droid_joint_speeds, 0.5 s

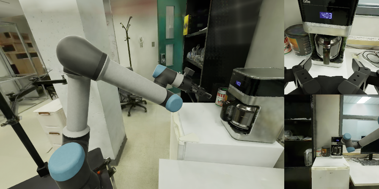R joints -188 -72 107 -185 -115 11, 691 -69 262, 71 -53 -46, -58 -82 4, 85. Camera 132 -419 527, 41 82 -39, 88 -47 -8

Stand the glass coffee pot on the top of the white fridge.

[0.07, 0.16, 0.02, -0.40, -0.08, 0.00, 0.00]
